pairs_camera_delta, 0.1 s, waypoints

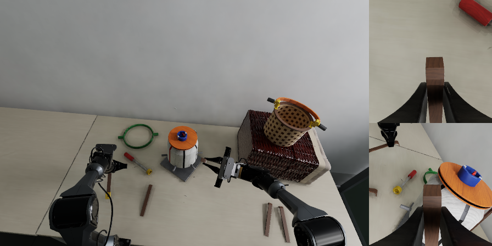R 93 162 817, -86 -19 48, 33 -91 24, 15. L -350 210 925, -21 32 92, 98 6 21, 15. Camera 962, 3 -66 -75

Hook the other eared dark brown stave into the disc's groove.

R: position x=+15 y=-26 z=+67 rotation rx=-18.8 ry=-3.2 rz=+6.2 grip=-15 | L: position x=+40 y=-56 z=-4 rotation rx=+20.3 ry=+6.3 rz=+10.5 grip=-15
